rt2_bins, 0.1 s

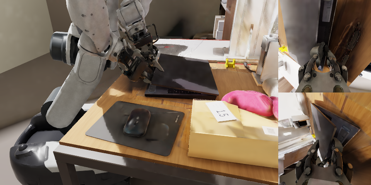R 192 -384 56, 83 -8 -54, -54 3 -84, 38. L 192 -241 29, 32 -49 -81, -91 6 -40, 0. Camera 96 -1024 325, 4 89 -46, 100 -6 -4

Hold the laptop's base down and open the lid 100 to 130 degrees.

0 128 128 128 128 128 128 177 127 128 127 128 128 128 255
